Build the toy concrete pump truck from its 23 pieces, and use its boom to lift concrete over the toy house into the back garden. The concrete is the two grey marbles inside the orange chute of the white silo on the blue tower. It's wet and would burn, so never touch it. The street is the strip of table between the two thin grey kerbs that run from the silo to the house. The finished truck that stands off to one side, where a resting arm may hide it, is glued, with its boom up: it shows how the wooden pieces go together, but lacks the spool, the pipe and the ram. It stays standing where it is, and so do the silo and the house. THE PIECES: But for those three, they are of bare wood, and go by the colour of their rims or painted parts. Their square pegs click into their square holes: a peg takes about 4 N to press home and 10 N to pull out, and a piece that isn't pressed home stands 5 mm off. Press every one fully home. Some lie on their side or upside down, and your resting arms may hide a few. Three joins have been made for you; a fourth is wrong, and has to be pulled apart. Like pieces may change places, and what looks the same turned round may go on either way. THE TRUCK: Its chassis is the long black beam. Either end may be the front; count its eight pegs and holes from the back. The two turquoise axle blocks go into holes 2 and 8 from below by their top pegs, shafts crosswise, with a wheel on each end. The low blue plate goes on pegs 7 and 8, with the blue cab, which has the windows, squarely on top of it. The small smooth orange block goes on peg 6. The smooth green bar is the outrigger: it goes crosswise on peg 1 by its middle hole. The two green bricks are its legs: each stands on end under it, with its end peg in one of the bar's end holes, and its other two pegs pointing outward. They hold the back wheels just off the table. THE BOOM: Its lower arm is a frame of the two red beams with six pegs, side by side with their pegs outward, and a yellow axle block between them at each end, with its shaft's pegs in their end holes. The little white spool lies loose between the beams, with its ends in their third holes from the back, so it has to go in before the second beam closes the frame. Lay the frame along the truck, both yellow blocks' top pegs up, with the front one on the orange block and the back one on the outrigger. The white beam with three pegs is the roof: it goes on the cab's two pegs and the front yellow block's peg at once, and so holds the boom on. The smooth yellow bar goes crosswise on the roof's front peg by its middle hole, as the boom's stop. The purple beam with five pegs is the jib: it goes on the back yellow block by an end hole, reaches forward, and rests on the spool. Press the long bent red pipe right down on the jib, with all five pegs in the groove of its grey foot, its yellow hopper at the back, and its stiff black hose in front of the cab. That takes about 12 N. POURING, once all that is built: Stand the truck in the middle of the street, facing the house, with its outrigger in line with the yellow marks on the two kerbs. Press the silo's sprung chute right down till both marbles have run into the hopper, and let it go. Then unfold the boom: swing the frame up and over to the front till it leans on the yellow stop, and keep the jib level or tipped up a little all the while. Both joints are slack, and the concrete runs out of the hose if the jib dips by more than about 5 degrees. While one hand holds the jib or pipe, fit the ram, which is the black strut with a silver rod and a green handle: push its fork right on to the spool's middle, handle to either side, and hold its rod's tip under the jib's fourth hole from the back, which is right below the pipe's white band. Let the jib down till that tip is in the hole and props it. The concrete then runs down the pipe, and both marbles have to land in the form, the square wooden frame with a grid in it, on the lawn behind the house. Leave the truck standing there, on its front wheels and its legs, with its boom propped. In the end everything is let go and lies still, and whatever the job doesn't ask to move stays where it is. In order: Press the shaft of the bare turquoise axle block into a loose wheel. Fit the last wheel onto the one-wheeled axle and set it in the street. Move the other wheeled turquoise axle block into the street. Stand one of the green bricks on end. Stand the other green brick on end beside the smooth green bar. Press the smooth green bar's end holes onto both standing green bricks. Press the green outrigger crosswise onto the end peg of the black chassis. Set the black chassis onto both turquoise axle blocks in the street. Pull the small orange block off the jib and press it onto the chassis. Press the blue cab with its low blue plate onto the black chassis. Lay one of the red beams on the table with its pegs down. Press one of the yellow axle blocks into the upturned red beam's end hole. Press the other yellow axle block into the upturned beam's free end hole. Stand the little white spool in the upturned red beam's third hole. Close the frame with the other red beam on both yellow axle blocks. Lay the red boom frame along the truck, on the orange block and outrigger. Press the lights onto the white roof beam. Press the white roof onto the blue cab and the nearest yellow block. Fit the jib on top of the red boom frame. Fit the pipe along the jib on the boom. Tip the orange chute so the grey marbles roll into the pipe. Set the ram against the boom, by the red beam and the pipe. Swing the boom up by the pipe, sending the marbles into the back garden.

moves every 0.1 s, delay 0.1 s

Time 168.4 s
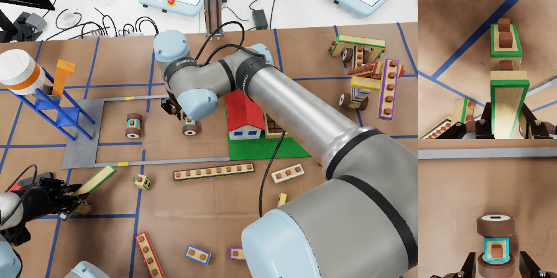C566 R474692354500600500600500502048 L402685294539583539429500571031

hold
L500501499
L500502498
L500502498
L500503497
L500504497
L500503498
L500503498
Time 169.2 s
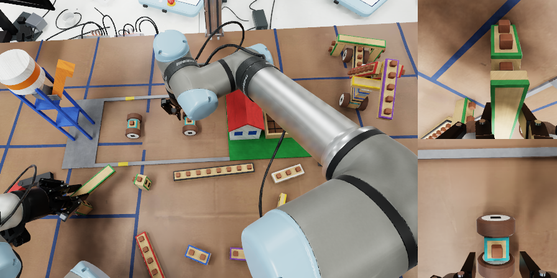C566 R474692354500600500600500502048 L402685294539583539429499571031

L500503499
L500504499
L500504499
L501504499
L501504499
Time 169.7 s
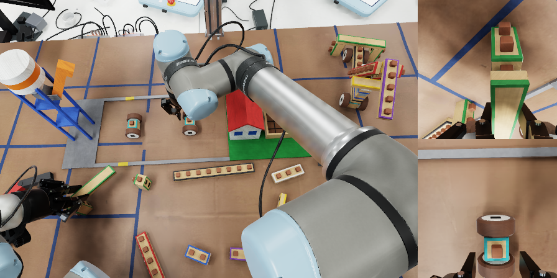C566 R474692354500600500600500502048 L402686293539583539429499571031

L501504500
L500504500
L500504500
L500504500
L501503500
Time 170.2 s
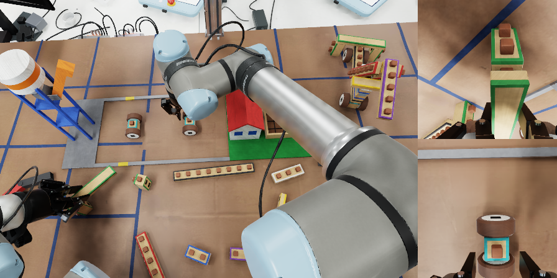C566 R474692354500600500600500502048 L402687293538583539429499571031

L501503499
L501503499
L501503499
L501503499
L501502499
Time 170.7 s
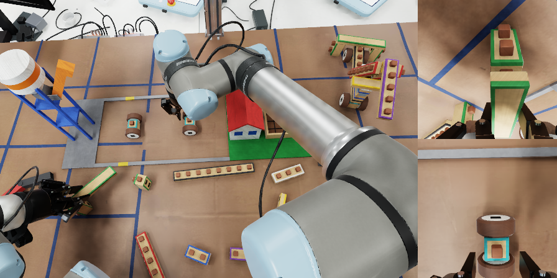C566 R474692354500600500600500502048 L402687294538583540429499571031

L501502499
L501501499
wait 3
L501499499
L501497499
L501494500
L500491501
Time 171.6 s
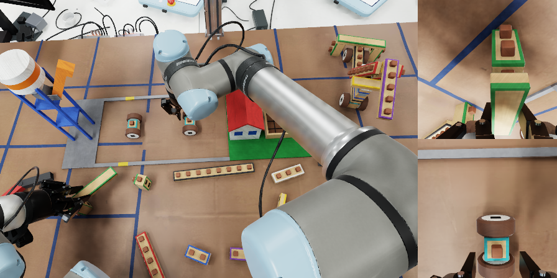C566 R474692354500600500600500502048 L402687293539583539429500571031

L499492502
L499493502
L499495501
L500497501
hold
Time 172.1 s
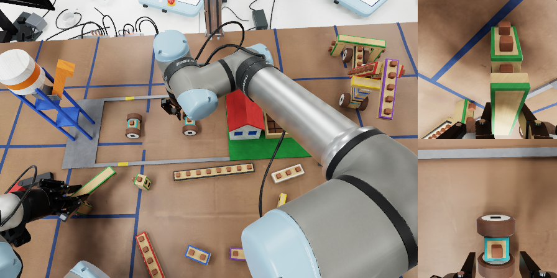C566 R474692354500600500600500502048 L402685294539583539429500571031

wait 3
L500500500504500497490
L501500500507500494490
L501501501509500493490
L502502500509500492490
L501502500507500494490
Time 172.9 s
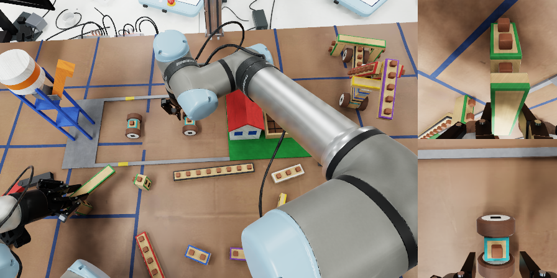C566 R474692354500600500600500502048 L402685294542580543429499571031

L501503500505500496490
L501503500502500497490
L501504500
L501504500
L501505499
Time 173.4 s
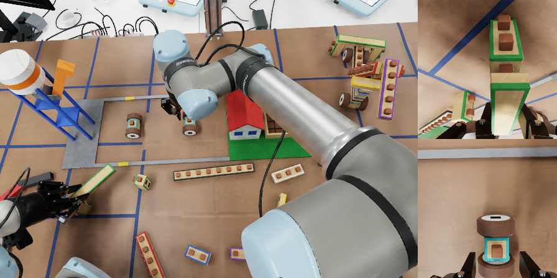C566 R474692354500600500600500502048 L402685294545576546429499571031

L500505499
L500505499
L500504499
L500504500
L500504500
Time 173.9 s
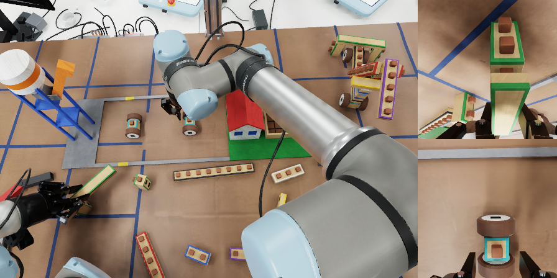C566 R474692354500600500600500502048 L402686294545576546429499571031

L500503500
L501503499
L501502499
L501502499
hold
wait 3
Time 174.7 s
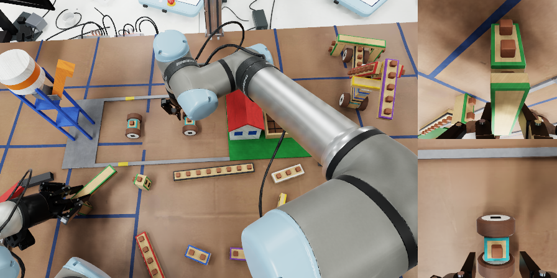C566 R474692354500600500600500502048 L402687294546576546429499571031

L500501500
L500501500
L500502500
L500503500
L500503500
L500503500
L500503500
L500504500
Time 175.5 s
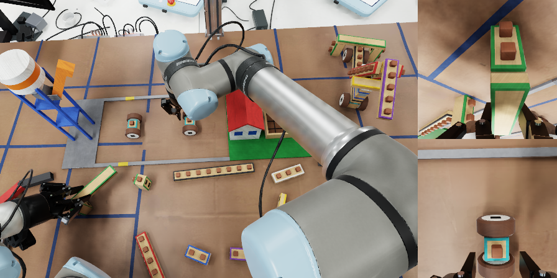C566 R474692354500600500600500502048 L402688294546576546429499571031

L500503500
L500503500
L500503500
hold
hold
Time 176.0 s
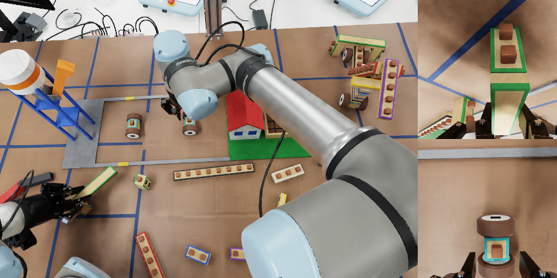C566 R474692354500600500600500502048 L402689294546576546429499571031

hold
L500500500
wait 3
L500495500
L500490500
L502479504500497500490
L503469508500494500490
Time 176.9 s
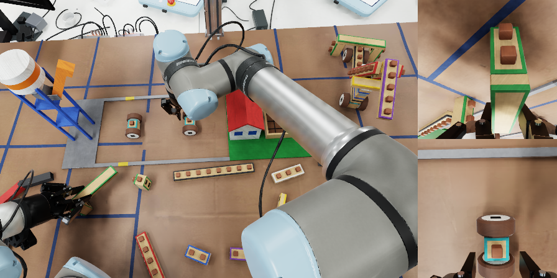C566 R474692354500600500600500502048 L402688294546576546429500571031

L508461518501486500490
L512456526501480500490
L516453533501474500490
L519451538501470500490
L521450541501468500490
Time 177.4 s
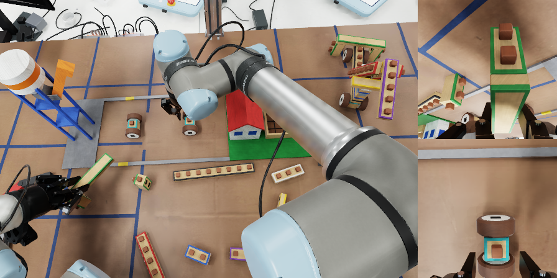C566 R474692354500600500600500502048 L405678300538576553419499559031

L522450542501467500490
L523450542502466500490
L523450542502466500490
L524459534502470500490
L524468525502474500490
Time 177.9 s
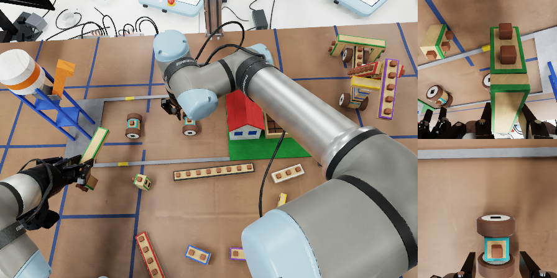C566 R474692354500600500600500502048 L411664311517577562404499528031

L524477517502478500490
L523483512502481500490
L520487508502485500490
L520491505501487500490
L521494503501488500490
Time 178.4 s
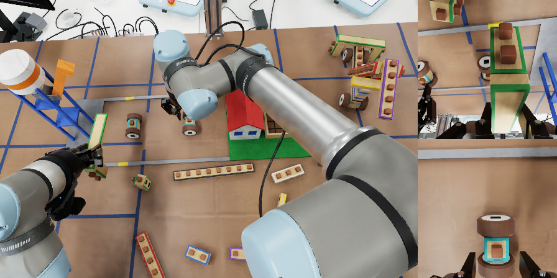C566 R474692354500600500600500502048 L418658316503576565400498506031

L522496501501488500490
L523497500501488500490
L524497499501487500490
L521497499501489500490
L522497499501489500490
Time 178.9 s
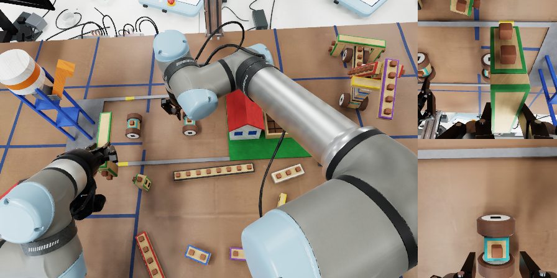C566 R474692354500600500600500502048 L425657316494576565400499493031

L522498499501489500490
L523498499501488500490
L524498499501488500490
L524498498501487500490
L521498498500489500490
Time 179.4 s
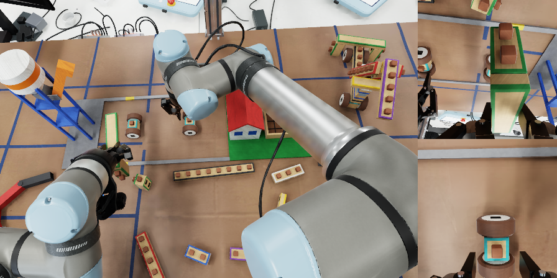C566 R474692354500600500600500502048 L431657316486575564402499481031

L522498498500489500490
L522498499500489500490
L523498499500488500490
L524498499501488500490
L524498498501488500490
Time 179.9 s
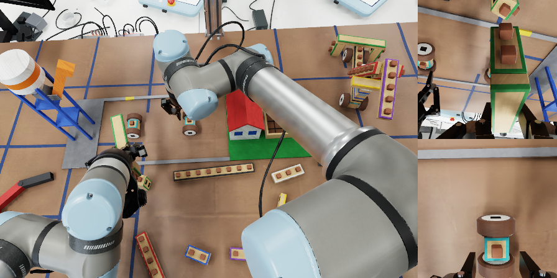C566 R474692354500600500600500502048 L438657315479576562405499469031

L522498498501489500490
L522498498501489500490
L522498498500489501490
L523499498500488501490
L524499498500488501490
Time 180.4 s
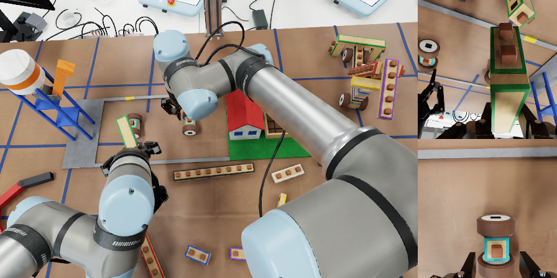C566 R474692354500600500600500502048 L444657314471575559409499458031

L525498498501488500490
L522498499501489500490
L522500497501488500490
L521501495501487500490
L521503493501486500490
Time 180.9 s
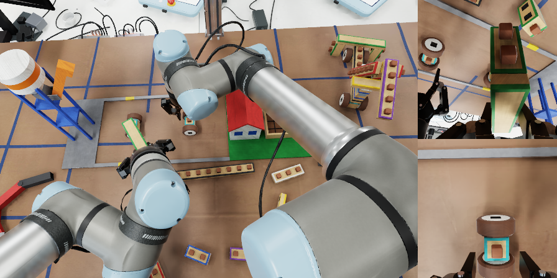C566 R474692354500600500600500502048 L451657313464575555415498447031

L522504492501485500490
L518503494500488500490
L514506491500488500490
L509509489500488500490
L506512486501487500490
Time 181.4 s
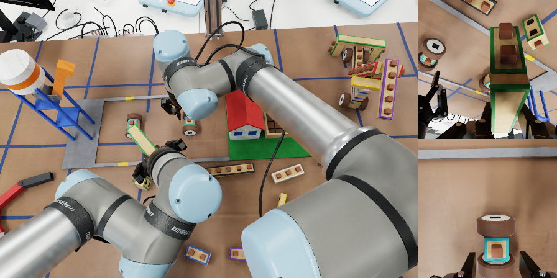C566 R474692354500600500600500502048 L456659311457575550424499435031

L504514484501487500490
L503515484501487501490
L502515483501487501490
L501515483500487501490
L501515483500487500490
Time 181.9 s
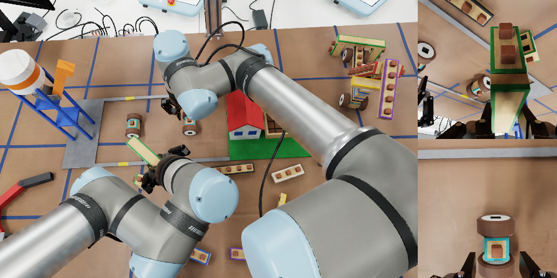C566 R474692354500600500600500502048 L457663306450575544433499426031

L500516483500487500490
L500516483501487500490
L500514485501489500490
L500514485501489500490
L500514485501489500490
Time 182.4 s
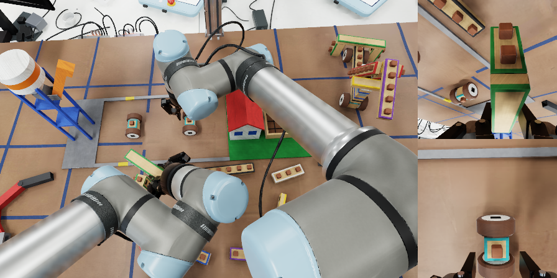C566 R474692354500600500600500502048 L457668301445575537444499417031

L500514484500489500490
L500514484500489500490
L500514484500490500490
L500513486500490500490
L501510489501492500490
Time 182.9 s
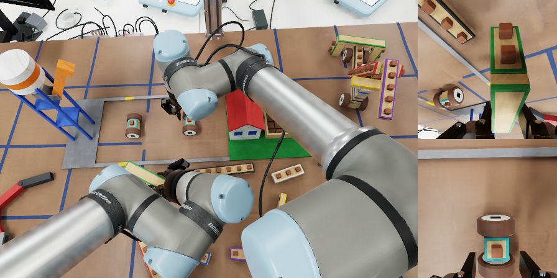C566 R474692354500600500600500502048 L456673296441575530454499411031

L501509490501493500490
L501508491501493500490
L501508491500494500490
L501508491500494500490
L501507492500494500490
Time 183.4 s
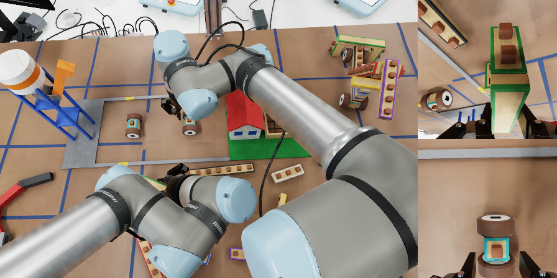C566 R474692354500600500600500502048 L456676293438575525461499408031

L501506493500495500490
L501506493500495500490
L501505494500496500490
L501504495500496500490
L501504495501497500490
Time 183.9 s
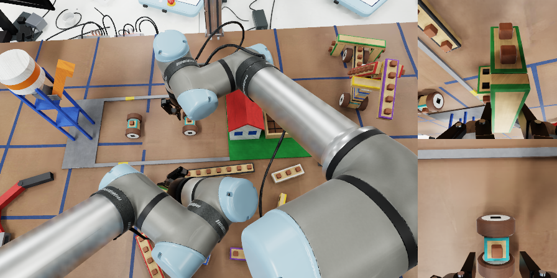C566 R474692354500600500600500502048 L456678290437575522466499406031

L501503496501497500490
L501503496
L501503496500497500490
L501503496
L501502497
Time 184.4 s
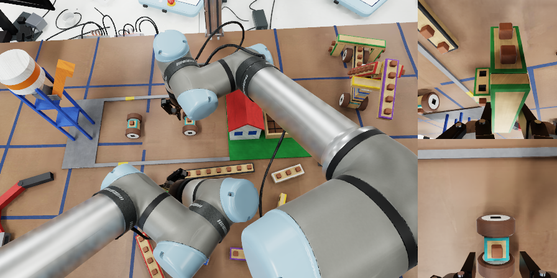C566 R474692354500600500600500502048 L456680289436574520469499405031

L501502498
L501501498500498500490
L501502498
L501502498
L501502498501498500490
